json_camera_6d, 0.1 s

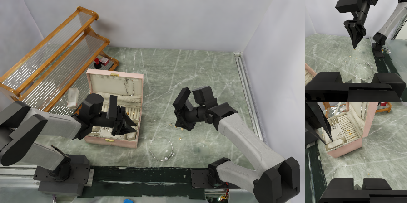R 106 100 885, -67 16 73, 47 -66 58, 0. L -77 109 860, 94 14 30, 6 82 -57, 23. Camera 922, 4 -52 -85
{"right": {"position": [0.106, 0.100, 0.885], "rotation": [-0.572, -0.734, -0.366, 0.474, -0.660, 0.583], "gripper": 0.000}, "left": {"position": [-0.077, 0.109, 0.860], "rotation": [0.327, -0.552, -0.767, 0.058, 0.822, -0.567], "gripper": 0.023}}

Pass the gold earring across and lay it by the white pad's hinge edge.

{"right": {"position": [0.085, 0.105, 0.863], "rotation": [-0.502, -0.669, -0.549, 0.320, -0.733, 0.601], "gripper": 0.000}, "left": {"position": [-0.039, 0.100, 0.852], "rotation": [0.242, -0.518, -0.820, -0.085, 0.831, -0.550], "gripper": 0.022}}
